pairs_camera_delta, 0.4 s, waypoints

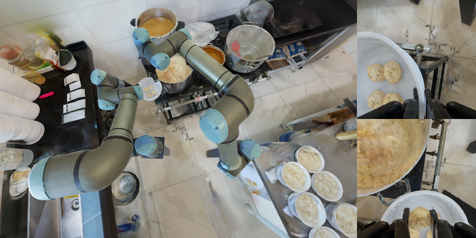R -159 -269 851, 2 31 95, 42 86 -29, 31. L -278 -179 912, 39 9 92, -82 48 30, 9. Camera 971, -2 -30 -96

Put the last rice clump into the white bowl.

R: position x=-5 y=+45 z=+81 rotation rx=-0.5 ry=+0.1 rz=+2.1 | L: position x=+0 y=+0 z=+0 rotation rx=+0.1 ry=+0.0 rz=+0.0 grip=-1
